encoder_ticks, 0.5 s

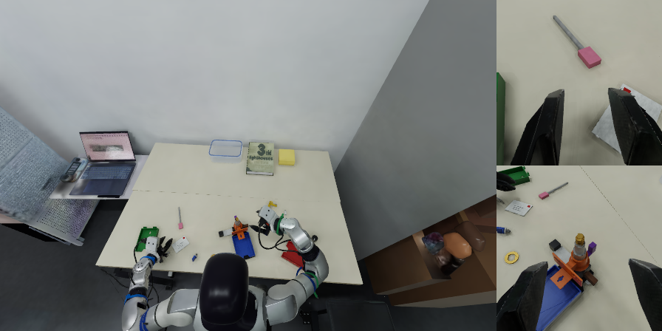R joints -50 -56 3 -26 57 70 37, 300 -66 217, 38 78 -50, 90 -43 1, 60. L joints 17 60 9 12 -56 2 -32, 268 345 52, 87 -22 -45, -22 -97 5, 31. Camera -48 -63 1021, 62 3 -79, 2 -100 -2
1482,1415,2083,1750,2695,2845,2468,60,2242,2732,2156,2183,1415,2070,1688,31

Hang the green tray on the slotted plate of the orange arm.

1482,1415,2083,1750,2695,2845,2468,60,2274,2723,2224,2248,1415,2092,1713,32
